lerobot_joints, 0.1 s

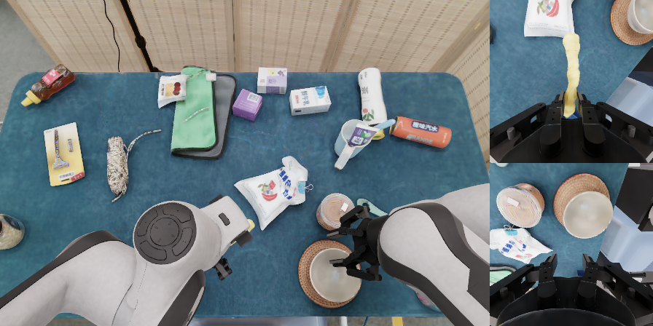R joints 13 -27 -26 -167 23 132 19, 306 -219 172, -4 49 -87, -100 0 4, 44. L joints -23 -16 -13 -163 -11 151 -17, 309 33 150, 5 -7 -100, -81 -58 0, 19. Camera 233 -33 834, 37 0 -93, -1 -100 0
{"right_j1.pos": 13.3, "right_j2.pos": -27.4, "right_j3.pos": -26.2, "right_j4.pos": -166.9, "right_j5.pos": 22.5, "right_j6.pos": 132.1, "right_j7.pos": 19.4, "right_grip.pos": 51, "left_j1.pos": -23.0, "left_j2.pos": -16.3, "left_j3.pos": -13.1, "left_j4.pos": -163.0, "left_j5.pos": -10.7, "left_j6.pos": 151.1, "left_j7.pos": -17.5, "left_grip.pos": 22}

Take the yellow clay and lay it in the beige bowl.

{"right_j1.pos": 13.3, "right_j2.pos": -30.2, "right_j3.pos": -29.4, "right_j4.pos": -168.0, "right_j5.pos": 25.0, "right_j6.pos": 130.3, "right_j7.pos": 15.8, "right_grip.pos": 51, "left_j1.pos": -26.7, "left_j2.pos": -10.6, "left_j3.pos": -15.4, "left_j4.pos": -157.2, "left_j5.pos": -9.8, "left_j6.pos": 151.0, "left_j7.pos": -12.5, "left_grip.pos": 0}
